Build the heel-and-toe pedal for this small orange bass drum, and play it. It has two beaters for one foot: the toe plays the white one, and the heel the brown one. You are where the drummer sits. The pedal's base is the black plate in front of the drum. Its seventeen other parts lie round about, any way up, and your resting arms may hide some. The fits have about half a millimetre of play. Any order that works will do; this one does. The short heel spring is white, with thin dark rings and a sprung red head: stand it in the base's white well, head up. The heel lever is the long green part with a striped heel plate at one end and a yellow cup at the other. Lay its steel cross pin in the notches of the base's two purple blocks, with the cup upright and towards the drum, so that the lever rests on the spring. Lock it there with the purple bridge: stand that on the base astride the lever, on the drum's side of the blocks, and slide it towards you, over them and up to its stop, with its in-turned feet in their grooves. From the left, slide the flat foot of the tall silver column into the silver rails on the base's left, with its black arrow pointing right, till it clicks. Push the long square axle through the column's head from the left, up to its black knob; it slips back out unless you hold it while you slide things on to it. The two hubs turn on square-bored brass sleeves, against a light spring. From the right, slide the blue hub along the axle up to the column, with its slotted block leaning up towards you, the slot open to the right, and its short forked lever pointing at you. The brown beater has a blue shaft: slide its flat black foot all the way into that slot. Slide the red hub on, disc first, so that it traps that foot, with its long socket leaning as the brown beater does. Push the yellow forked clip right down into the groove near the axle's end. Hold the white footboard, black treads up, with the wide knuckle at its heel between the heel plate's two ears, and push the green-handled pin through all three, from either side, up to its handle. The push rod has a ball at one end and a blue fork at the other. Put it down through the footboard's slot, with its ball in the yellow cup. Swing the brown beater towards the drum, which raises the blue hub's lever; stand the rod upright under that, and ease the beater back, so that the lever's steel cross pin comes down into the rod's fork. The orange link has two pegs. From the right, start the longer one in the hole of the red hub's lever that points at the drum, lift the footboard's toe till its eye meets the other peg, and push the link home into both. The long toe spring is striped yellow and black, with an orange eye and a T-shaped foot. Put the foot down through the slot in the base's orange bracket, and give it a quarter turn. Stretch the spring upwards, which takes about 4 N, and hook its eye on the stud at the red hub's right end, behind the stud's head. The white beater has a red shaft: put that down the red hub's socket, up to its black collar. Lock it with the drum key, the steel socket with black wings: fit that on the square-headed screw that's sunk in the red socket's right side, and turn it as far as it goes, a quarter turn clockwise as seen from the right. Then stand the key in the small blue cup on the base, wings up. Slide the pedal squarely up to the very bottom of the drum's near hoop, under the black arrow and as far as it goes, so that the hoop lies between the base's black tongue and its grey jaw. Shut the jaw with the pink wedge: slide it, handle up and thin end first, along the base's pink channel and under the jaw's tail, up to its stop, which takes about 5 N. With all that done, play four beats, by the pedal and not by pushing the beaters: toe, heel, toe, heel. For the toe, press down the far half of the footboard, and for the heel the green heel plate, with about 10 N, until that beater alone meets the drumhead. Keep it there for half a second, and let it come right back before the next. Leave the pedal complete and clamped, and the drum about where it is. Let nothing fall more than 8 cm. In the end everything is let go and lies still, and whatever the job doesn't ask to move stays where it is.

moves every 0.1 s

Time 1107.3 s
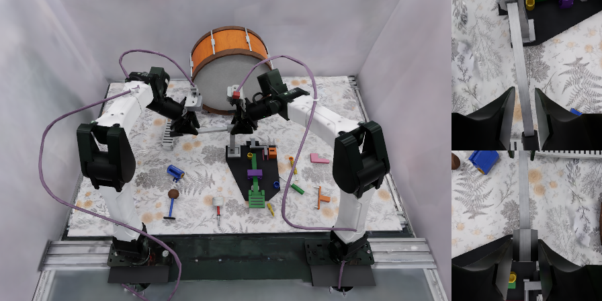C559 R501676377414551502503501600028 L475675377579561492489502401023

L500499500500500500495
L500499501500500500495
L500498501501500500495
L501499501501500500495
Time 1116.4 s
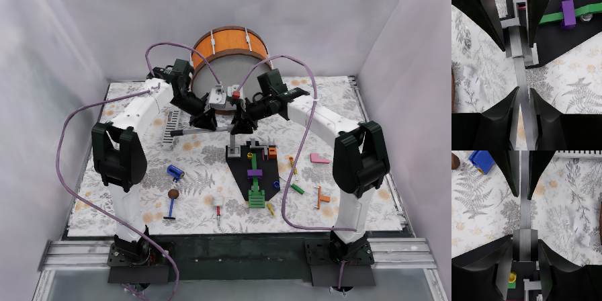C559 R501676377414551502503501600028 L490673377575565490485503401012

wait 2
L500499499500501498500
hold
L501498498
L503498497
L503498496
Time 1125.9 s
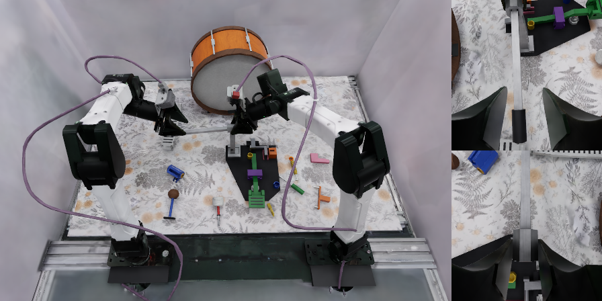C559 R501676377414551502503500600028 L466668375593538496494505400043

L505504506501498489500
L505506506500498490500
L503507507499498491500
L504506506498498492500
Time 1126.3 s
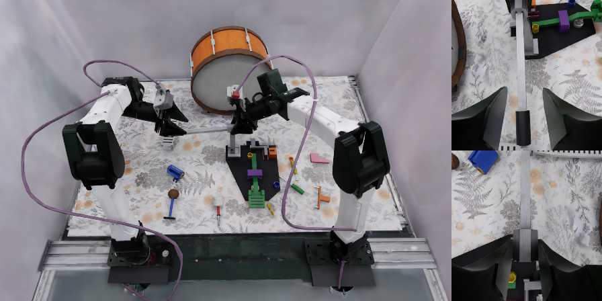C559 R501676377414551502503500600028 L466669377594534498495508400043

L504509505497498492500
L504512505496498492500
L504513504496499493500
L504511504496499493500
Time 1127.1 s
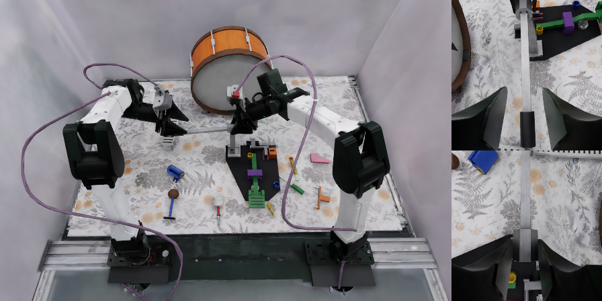C559 R501676377414551502503500600028 L466670378595531499496509400043

L503509501495499495500
L502505501497499497500
hold
L501498500
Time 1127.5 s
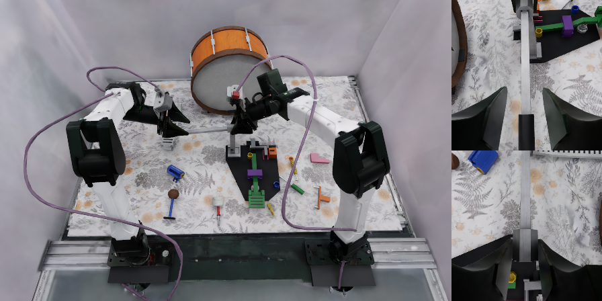C559 R501676377414551502503500600028 L467673378596527499497506400043

L500498500
hold
L500498499
L500498499
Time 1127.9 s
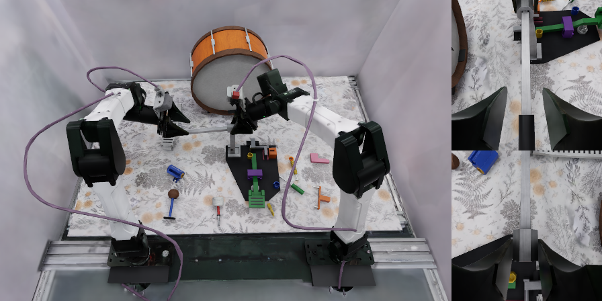C559 R501676377414551502503500600028 L467673378596527499498506400043

hold
hold
hold
hold
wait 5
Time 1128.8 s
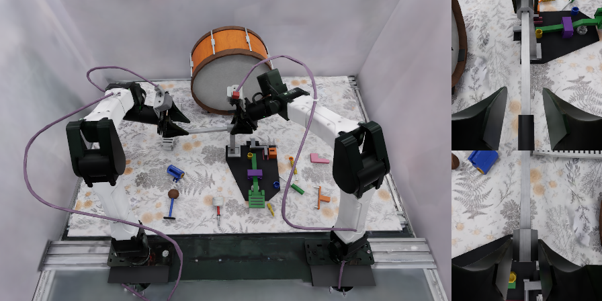C559 R501676377414551502503500600028 L467672378596527500498505400043

hold
hold
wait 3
L502501500
L503501500
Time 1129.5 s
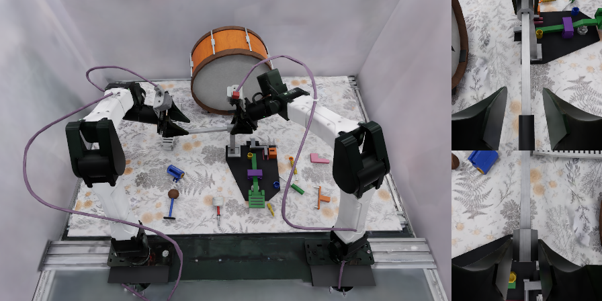C559 R501676377414551502503500600028 L467672378596527500498506400043

L506502500
L509503499
L510503499
L511503500
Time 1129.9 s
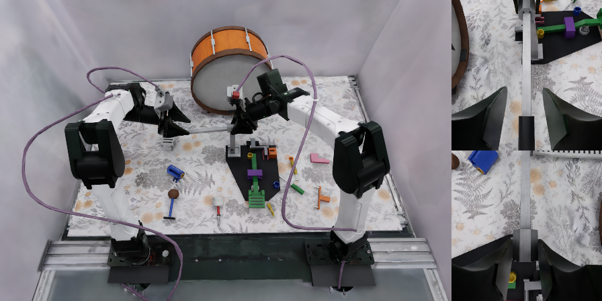C559 R501676377414551502503500600028 L467672378596527501499506400043

L512503500
L512503500
L512503500
L512503501
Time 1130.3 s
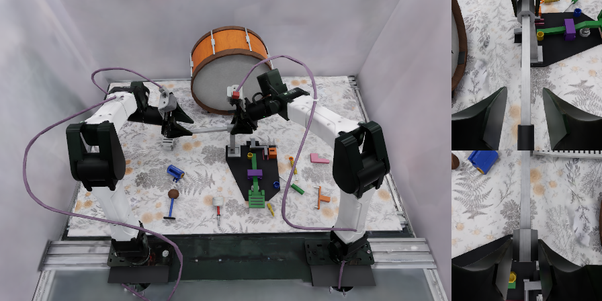C559 R501676377414551502503500600028 L470673378596527501499506400043

L511503501
L511504501
L511504501
L511504501
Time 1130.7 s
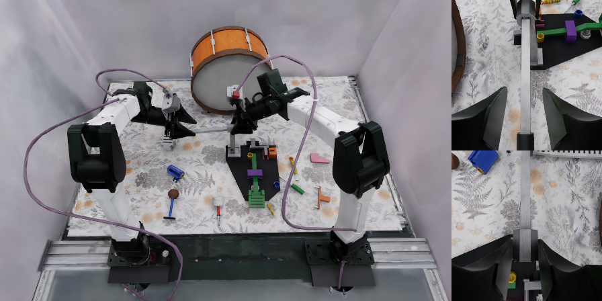C559 R501676377414551502503500600028 L473674378596527501499506400043

L512503501
L512503501
L511503501
L509503502
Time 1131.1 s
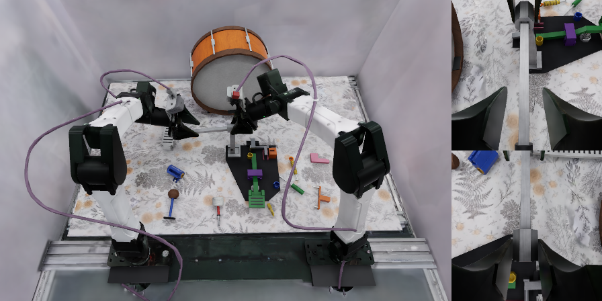C559 R501676377414551502503500600028 L475675378596527500499505400043

L508503502
L506503502
L505502501
L504502500
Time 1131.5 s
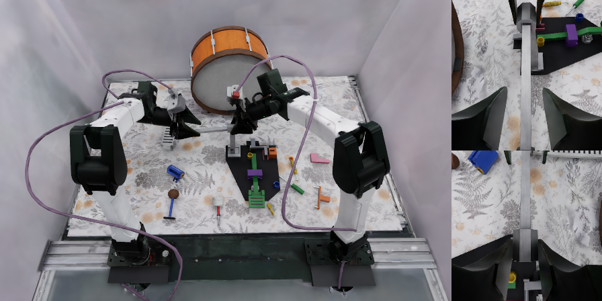C559 R501676377414551502503500600028 L476675378596527501499505400043

L504502500
L504502499
L504502499
L503502499
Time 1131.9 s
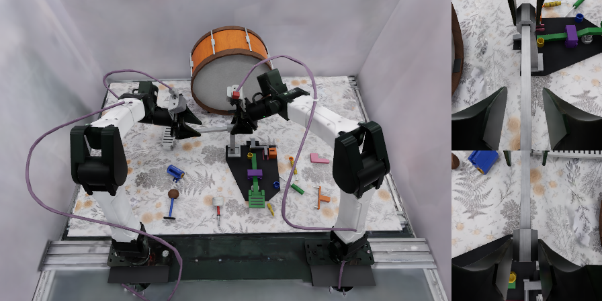C559 R501676377414551502503500600028 L477675378596527500499505400043

L501502500
hold
hold
hold
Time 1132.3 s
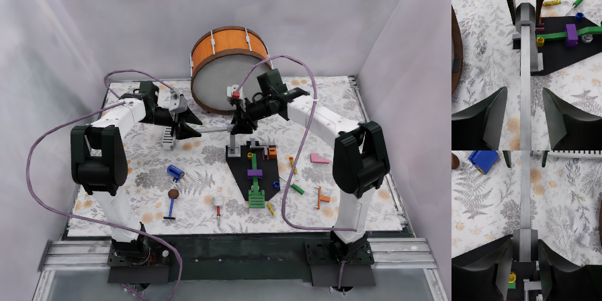C559 R501676377414551502503500600028 L477675378596527500499505400043

hold
L500500500500501500460
L500500500500500500460
L500500500500500500470
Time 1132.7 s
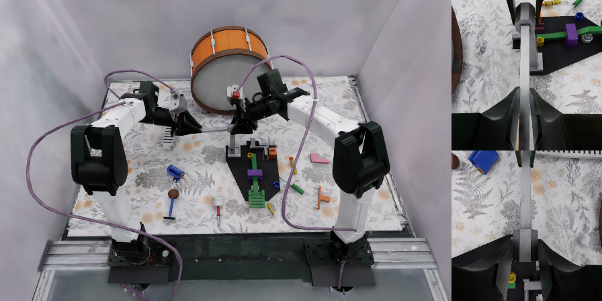C559 R501676377414551502503500600028 L477675378596528500499505400012

L500500501500500500488
L500500501500500500488
L500500501500500500488
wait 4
L500500501500500500532
L500500501500500500532
L500500501500500500529
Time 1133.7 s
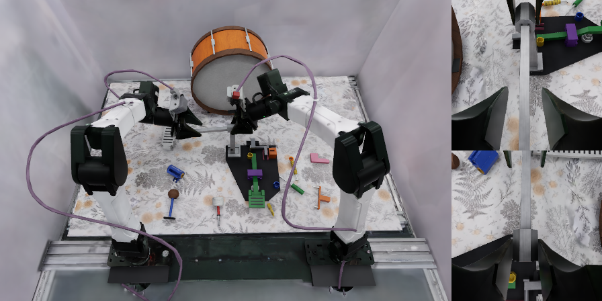C559 R501676377414551502503500600028 L477675378596528500499505400042

hold
hold
hold
hold
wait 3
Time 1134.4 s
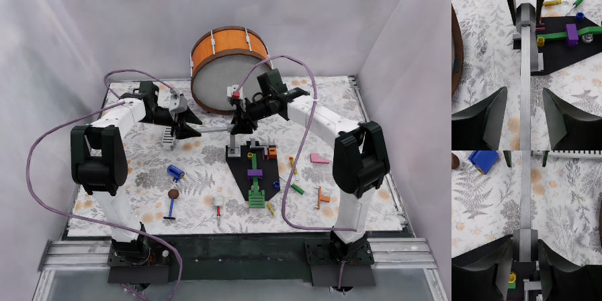C559 R501676377414551502503500600028 L477675378596528500499506400043

hold
hold
L500503500499500502484
L500504500499500504484
L500507500498500506488
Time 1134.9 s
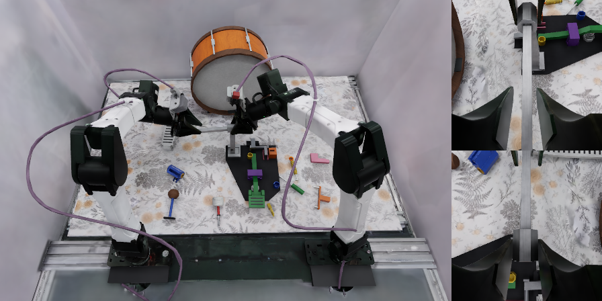C559 R501676377414551502503500600028 L477675379596529501499506400028

L501511499496500507500
L501514498495500508500
L500514497495500508500
L500513497495500508500
